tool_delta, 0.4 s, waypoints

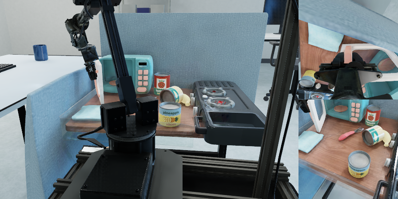R -191 192 784, 24 97 7, -25 0 97, 19. Camera 302, 0 34 94, 100 0 0

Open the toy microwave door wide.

R516502495503500509481
